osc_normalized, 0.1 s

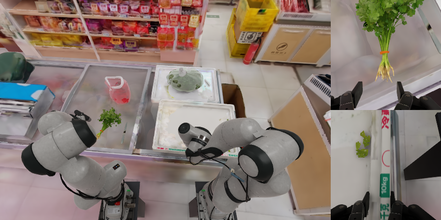R 257 -212 121, -3 -34 -94, -99 10 -1, 37. L 385 550 169, 23 -13 -97, -50 -87 0, 61. Camera -151 -2 1255, 55 1 -83, 0 -100 -1

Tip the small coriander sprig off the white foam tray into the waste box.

[0.002, 0.089, -0.017, 0.000, 0.000, 0.000, 1.00, 0.000, 0.000, 0.000, 0.000, 0.000, 0.000, -0.38]
